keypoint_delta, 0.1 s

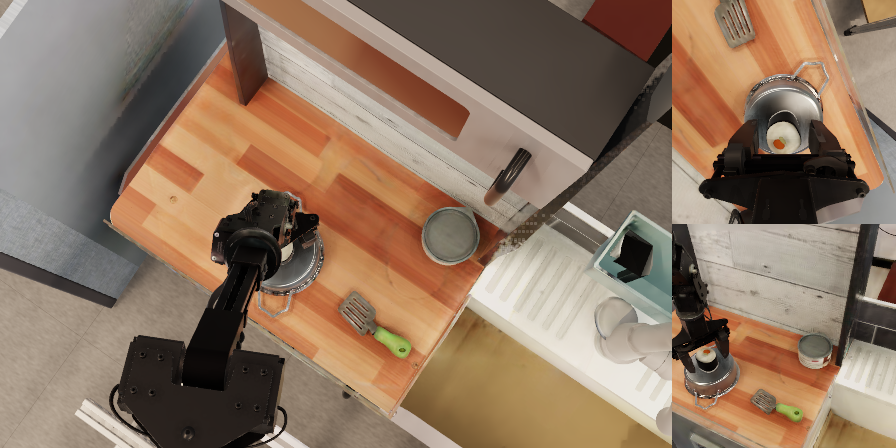R -63 1008 137, 0 100 0, -90 0 -45, 48. Camera 1064, 0 99 16, 100 0 0

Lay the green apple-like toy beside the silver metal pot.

R500500500504500502496500498
